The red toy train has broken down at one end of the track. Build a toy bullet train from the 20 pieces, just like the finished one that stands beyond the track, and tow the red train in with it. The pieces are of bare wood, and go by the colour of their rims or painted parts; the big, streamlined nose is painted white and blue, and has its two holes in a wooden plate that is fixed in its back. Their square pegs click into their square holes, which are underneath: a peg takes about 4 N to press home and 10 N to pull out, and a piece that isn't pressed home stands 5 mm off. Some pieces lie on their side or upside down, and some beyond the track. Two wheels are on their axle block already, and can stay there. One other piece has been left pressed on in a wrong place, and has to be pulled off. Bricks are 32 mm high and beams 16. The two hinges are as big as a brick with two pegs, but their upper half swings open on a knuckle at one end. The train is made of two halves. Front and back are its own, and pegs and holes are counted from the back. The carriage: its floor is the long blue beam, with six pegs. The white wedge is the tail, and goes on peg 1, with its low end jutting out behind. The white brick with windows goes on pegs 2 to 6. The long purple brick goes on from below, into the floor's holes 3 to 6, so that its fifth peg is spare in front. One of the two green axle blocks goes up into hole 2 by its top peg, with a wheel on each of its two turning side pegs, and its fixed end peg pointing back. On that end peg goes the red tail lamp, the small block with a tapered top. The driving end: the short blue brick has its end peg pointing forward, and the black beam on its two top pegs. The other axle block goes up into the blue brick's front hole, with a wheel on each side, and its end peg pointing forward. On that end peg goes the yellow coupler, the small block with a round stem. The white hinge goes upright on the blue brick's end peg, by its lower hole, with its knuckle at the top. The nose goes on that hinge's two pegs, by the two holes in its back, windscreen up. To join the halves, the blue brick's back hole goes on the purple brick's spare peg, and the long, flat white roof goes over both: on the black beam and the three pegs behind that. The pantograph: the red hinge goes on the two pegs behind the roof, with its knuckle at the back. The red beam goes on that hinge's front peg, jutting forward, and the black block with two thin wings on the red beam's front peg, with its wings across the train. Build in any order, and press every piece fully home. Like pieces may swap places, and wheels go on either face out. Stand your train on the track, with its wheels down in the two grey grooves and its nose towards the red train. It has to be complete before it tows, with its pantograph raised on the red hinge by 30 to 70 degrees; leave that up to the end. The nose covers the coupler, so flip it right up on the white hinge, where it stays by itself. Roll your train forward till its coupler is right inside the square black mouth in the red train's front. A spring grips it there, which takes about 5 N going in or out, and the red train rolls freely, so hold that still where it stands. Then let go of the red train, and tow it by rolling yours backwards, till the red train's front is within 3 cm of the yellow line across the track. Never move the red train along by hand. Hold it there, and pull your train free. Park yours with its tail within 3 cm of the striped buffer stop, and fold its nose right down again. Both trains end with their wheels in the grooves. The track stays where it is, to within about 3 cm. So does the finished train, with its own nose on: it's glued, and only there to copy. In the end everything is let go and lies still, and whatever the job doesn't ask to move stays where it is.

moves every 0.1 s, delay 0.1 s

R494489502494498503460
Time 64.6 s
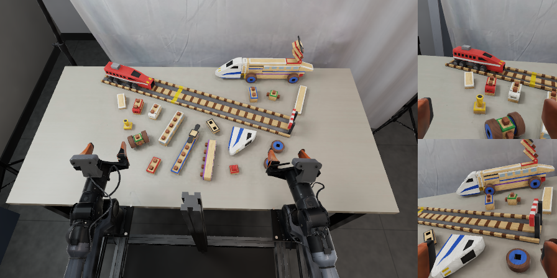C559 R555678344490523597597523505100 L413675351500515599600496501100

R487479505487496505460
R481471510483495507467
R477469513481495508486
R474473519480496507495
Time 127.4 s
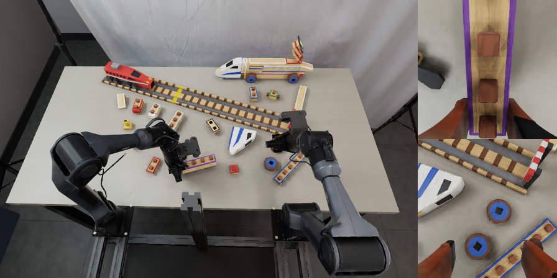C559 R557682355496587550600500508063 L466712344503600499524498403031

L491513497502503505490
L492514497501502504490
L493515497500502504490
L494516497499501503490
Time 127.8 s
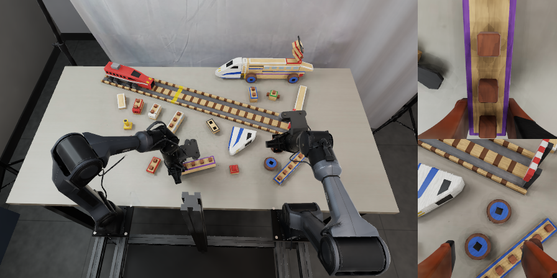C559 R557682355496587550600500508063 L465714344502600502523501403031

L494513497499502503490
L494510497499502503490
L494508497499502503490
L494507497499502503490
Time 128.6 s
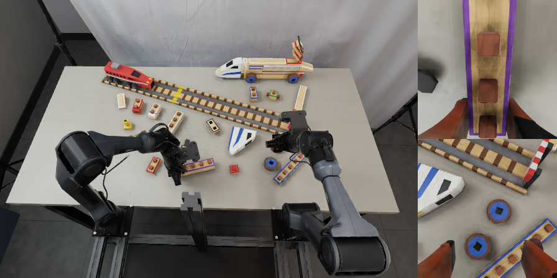C559 R557682355496587550600500508063 L464717344500600501523501403031

L497502498
L497502498
L498502499
L498502499
L497502498
L498502499
L498502499
L498502499
L498502499
L498502499500500501521
L498502499500500501521
L498501499500500501514
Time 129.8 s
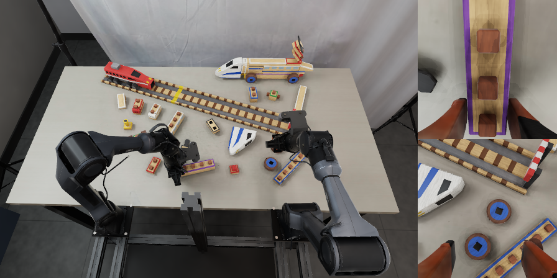C559 R557682355496587550600500508063 L464718344499600501522501402043

L502498501
L503486501
L503474501
L505457511504497494500
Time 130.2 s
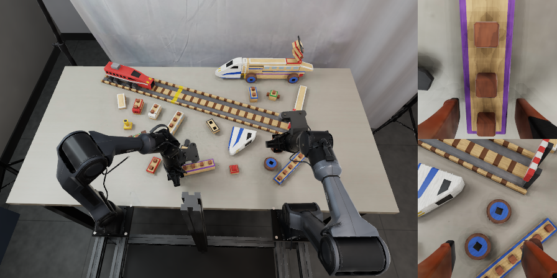C559 R557682355496587550600500508063 L463717344498600501522501402050

L506446518507493491500
L505441527511490488500
L503440533513487486500
L501440535514486485500
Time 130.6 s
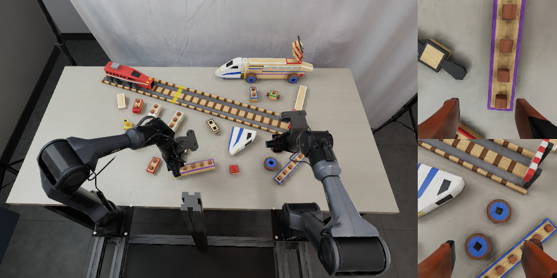C559 R557682355496587550600500508063 L466702349508599509529507404050

L500440535514486485500
L498438535515486485500
L496436535515486485500
L492436536515485485500
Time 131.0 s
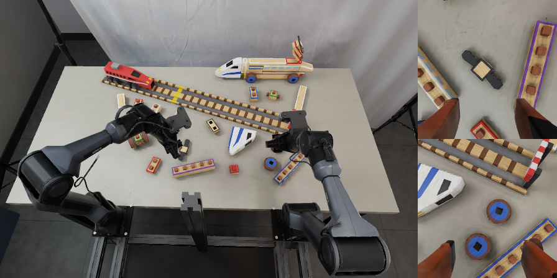C559 R557682355496587550600500508063 L466684360521594526544514411050

L488436536515484486500
L481442538513482487500
L476448541511480488500
L472463540507479491500
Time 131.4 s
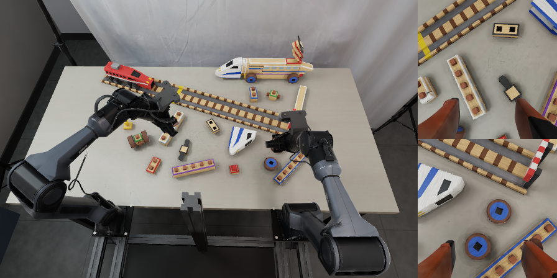C559 R557682355496587550600500508063 L463666373528586543562518423050

L471474537504480492500
L474485531501483494500
L472492530500483495500
L470494530500482496500
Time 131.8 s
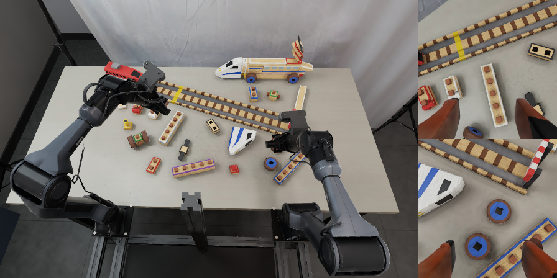C559 R557682355496587550600500508063 L454659385524582552578516439050

L471494527500484496500
L469496527500484496500
L465498528499483496500
L466498526499483496500
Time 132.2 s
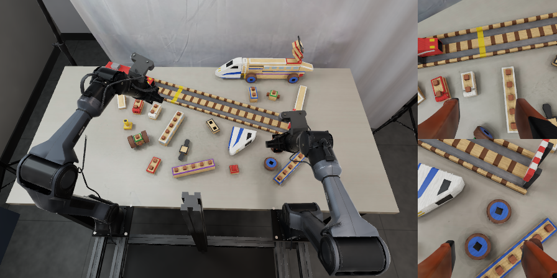C559 R557682355496587550600500508063 L446660394517582554588512454050

L466504524498484496500
L466510522497484497500
L465514522496484497500
L467519520494486498500
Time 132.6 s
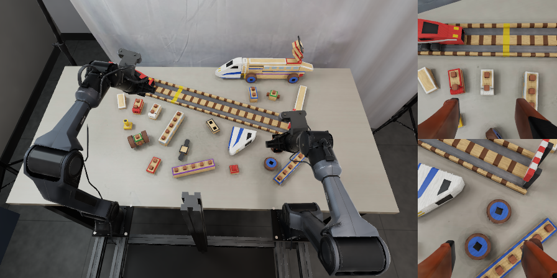C559 R557682355496587550600500508063 L435664402510584553595508470050

L469523519494487498500
L471526517493488498500
L479517511495491499500
L480517511496492499500
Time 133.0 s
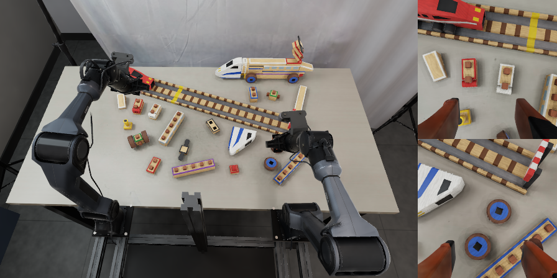C559 R557682355496587550600500508063 L426674407504589545598504483050

L478520512495491499500
L474526514494490498500
L479519511496492499500
L479519511496492499500
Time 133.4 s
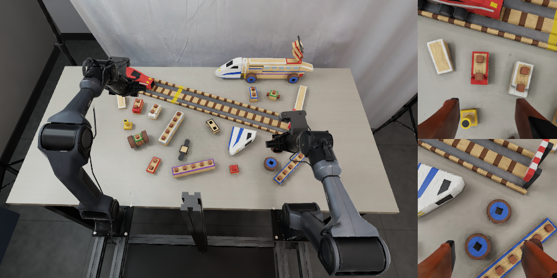C559 R557682355496587550600500508063 L420683411501592538600503491050

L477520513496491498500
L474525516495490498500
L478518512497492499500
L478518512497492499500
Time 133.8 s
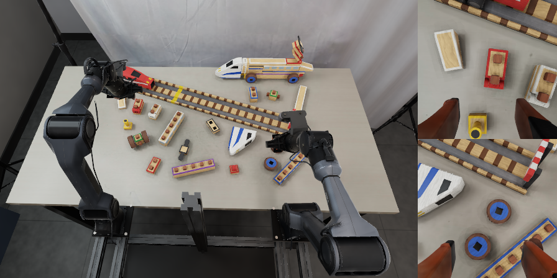C559 R557682355496587550600500508063 L414692414499595531600502500050

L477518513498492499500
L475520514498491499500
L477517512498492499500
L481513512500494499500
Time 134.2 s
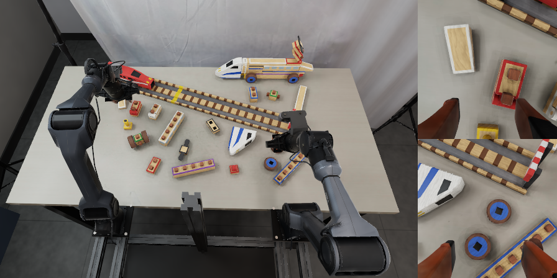C559 R557682355496587550600500508063 L408701417497597525600501508050

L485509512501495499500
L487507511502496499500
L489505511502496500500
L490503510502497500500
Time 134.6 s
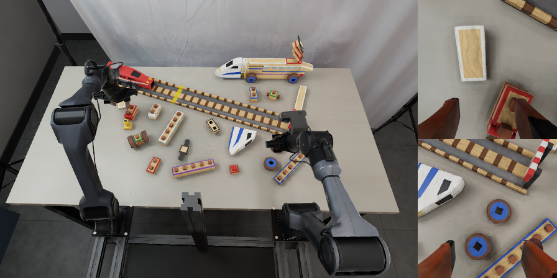C559 R557682355496587550600500508063 L404707419497597523599501512050

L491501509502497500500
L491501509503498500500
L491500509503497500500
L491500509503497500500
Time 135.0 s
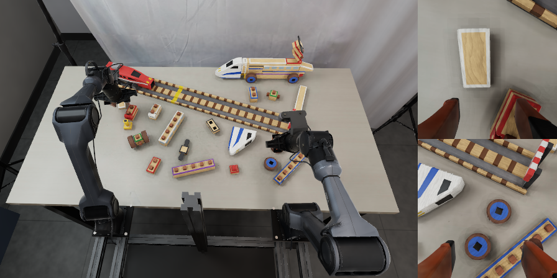C559 R557682355496587550600500508063 L403710421497597522599500514050

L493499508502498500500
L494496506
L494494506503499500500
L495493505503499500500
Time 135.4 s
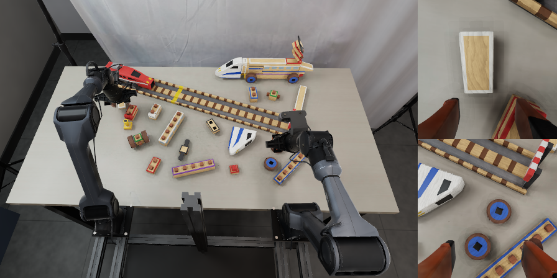C559 R557682355496587550600500508063 L402712421496598522599500515050

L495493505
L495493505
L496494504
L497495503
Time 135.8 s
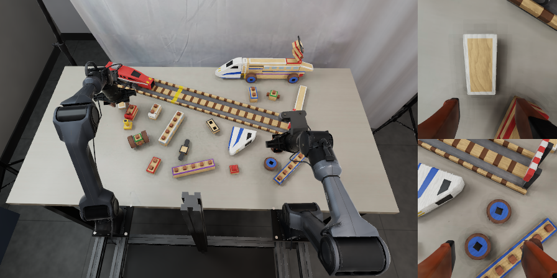C559 R557682355496587550600500508063 L401711422496597523599500516050

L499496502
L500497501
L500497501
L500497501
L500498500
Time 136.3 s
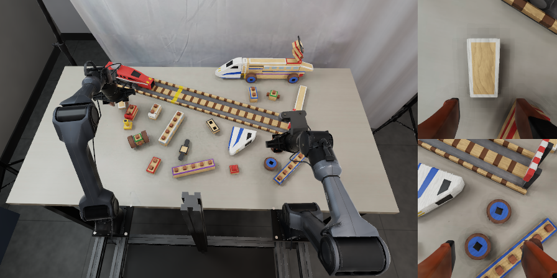C559 R557682355496587550600500508063 L400711423496597524599500516050

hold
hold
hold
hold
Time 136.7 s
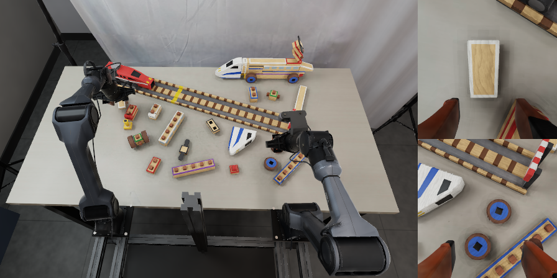C559 R557682355496587550600500508063 L400710423496597524599500516050

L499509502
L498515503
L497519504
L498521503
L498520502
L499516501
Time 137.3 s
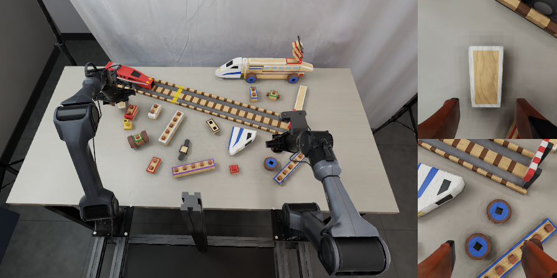C559 R557682355496587550600500508063 L399713424496597525599500516050

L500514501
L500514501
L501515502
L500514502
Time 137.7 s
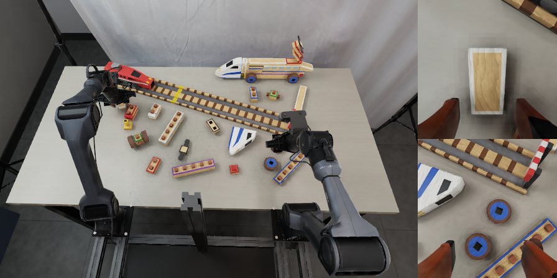C559 R557682355496587550600500508063 L399716425496597525599500516050

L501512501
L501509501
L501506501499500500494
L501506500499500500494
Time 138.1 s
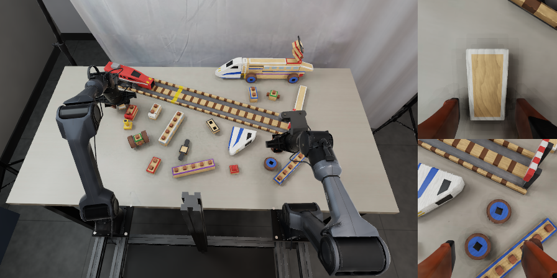C559 R557682355496587550600500508063 L399718425496597525599500516049

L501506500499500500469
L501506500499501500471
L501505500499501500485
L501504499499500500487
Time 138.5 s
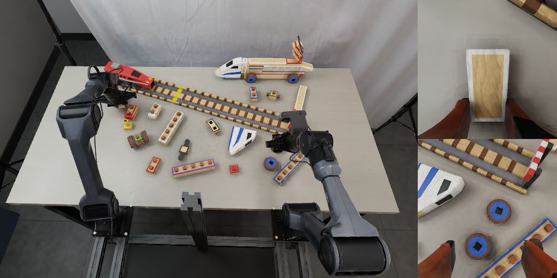C559 R557682355496587550600500508063 L399719426496597525599500516031

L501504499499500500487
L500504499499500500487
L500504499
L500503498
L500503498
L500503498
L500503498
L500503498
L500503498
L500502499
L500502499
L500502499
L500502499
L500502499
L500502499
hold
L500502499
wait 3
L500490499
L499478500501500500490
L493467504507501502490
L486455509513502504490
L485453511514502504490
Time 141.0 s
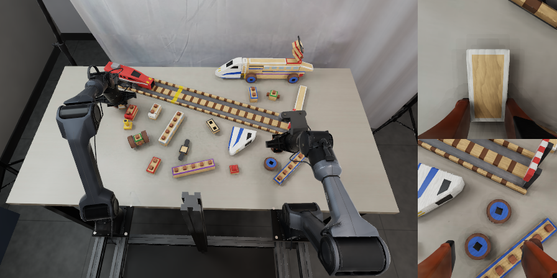C559 R557682355496587550600500508063 L398718425496597525599501515031

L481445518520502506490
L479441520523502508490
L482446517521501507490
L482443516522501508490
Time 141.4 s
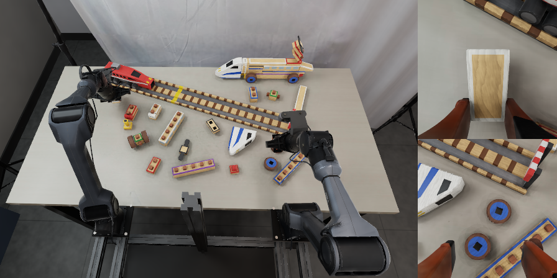C559 R557682355496587550600500508063 L393709428492592539599503514031

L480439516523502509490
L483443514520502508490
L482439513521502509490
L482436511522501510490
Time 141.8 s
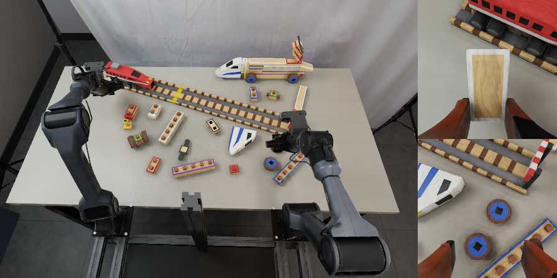C559 R557682355496587550600500508063 L388700431488583554599506513031

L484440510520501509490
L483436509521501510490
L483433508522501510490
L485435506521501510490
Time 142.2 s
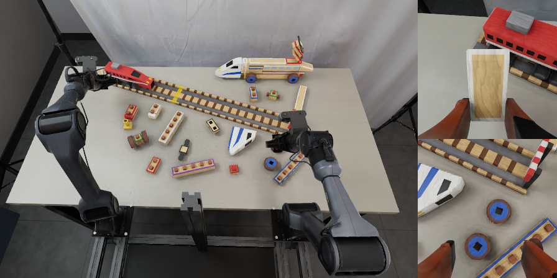C559 R557682355496587550600500508063 L384689433483573567598512513031

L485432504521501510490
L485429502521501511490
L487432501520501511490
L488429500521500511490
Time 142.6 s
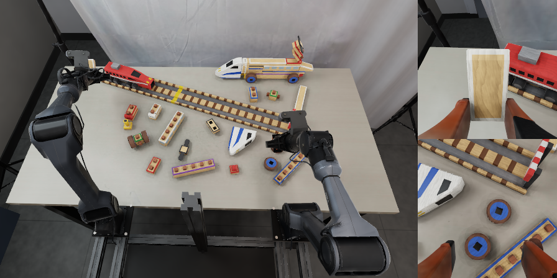C559 R557682355496587550600500508063 L380679434478561576598517514031

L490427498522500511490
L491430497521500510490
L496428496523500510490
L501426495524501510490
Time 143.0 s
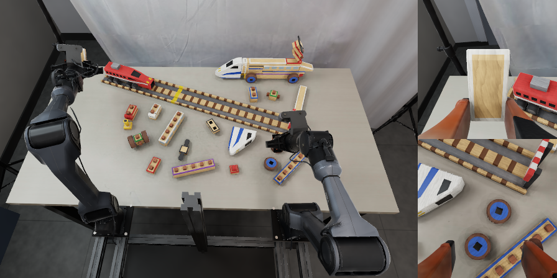C559 R557682355496587550600500508063 L376665435474543586596524517031

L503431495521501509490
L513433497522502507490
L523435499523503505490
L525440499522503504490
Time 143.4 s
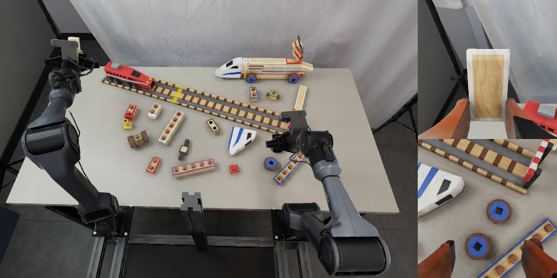C559 R557682355496587550600500508063 L377653435473526593594528519031

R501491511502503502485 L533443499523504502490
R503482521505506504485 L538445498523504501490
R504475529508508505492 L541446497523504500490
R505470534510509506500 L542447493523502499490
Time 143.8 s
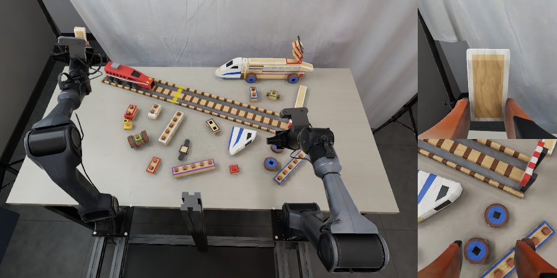C559 R558680358497586551600501504049 L387645436477509597595525520030

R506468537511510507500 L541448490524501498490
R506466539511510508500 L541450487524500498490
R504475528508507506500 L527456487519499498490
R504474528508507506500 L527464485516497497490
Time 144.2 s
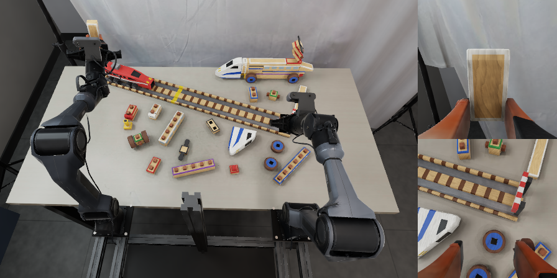C559 R560672368497581558600507495048 L401639436479493598596520522030

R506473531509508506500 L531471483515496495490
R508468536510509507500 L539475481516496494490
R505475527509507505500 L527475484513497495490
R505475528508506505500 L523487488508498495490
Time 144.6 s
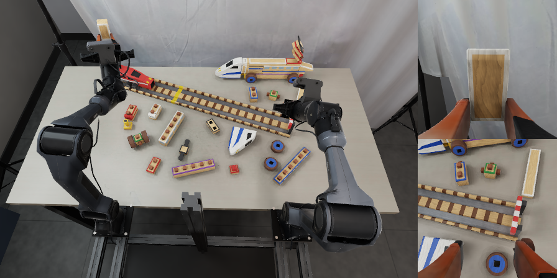C559 R562666376498578563599512488048 L410637433476484596596514526030

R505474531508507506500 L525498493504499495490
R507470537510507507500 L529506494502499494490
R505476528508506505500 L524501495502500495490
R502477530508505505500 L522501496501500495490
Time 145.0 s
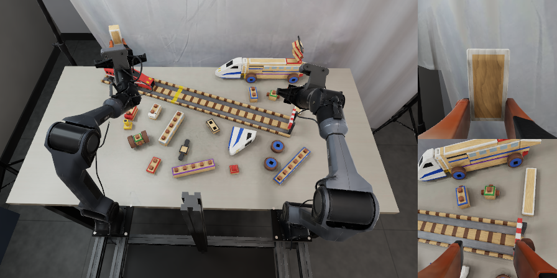C559 R565659386499572569596519481048 L420642431474485595596509527030

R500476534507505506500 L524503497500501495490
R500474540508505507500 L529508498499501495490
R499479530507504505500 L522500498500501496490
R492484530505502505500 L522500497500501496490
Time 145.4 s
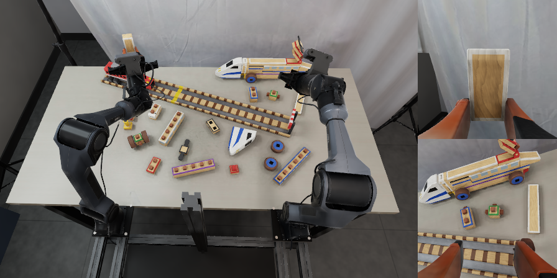C559 R566654396500569573594525477048 L429651431475492597596508526030

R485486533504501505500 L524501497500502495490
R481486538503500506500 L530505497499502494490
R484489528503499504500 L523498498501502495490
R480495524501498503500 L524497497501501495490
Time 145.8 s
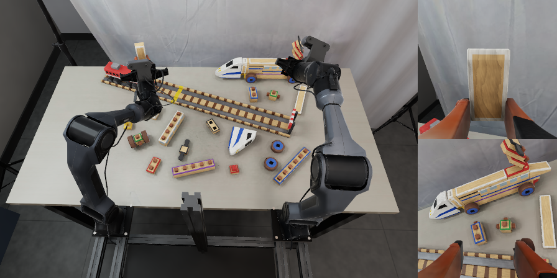C559 R564652406498567574592531475048 L435659431477498597597507523030

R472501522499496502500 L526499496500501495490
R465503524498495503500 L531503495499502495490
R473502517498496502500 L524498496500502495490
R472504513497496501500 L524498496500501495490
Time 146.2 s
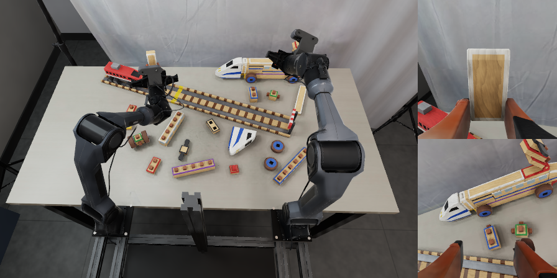C559 R556653415493568573591534477048 L445668429479506598598507521030

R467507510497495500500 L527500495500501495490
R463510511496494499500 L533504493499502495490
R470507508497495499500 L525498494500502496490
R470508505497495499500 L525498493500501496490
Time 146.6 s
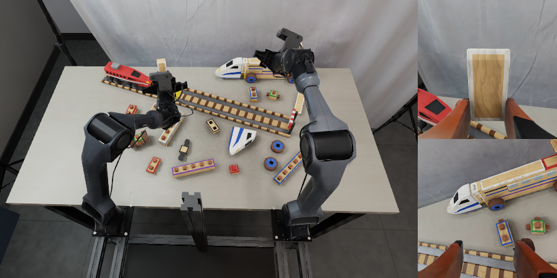C559 R546657419489572569592533480048 L453676427481513597598507518030

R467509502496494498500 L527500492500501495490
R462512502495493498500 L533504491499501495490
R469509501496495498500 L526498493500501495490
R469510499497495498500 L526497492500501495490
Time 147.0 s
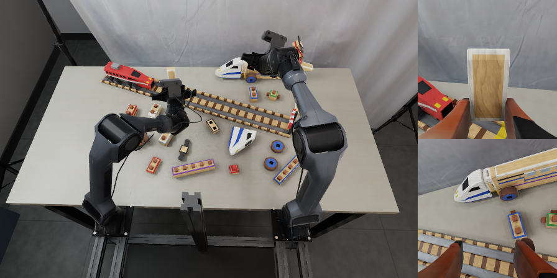C559 R536662420486576564594530484048 L461684424482519597598507517030

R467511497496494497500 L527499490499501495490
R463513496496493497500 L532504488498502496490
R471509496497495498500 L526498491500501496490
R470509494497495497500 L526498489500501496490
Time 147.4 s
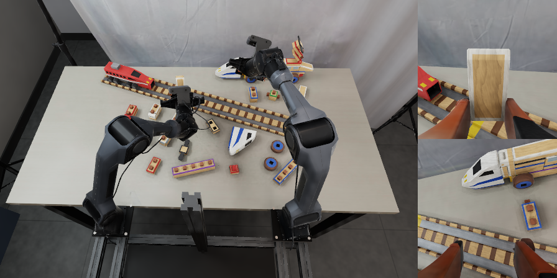C559 R526668420485580558596526489048 L469691420484525595599508515030

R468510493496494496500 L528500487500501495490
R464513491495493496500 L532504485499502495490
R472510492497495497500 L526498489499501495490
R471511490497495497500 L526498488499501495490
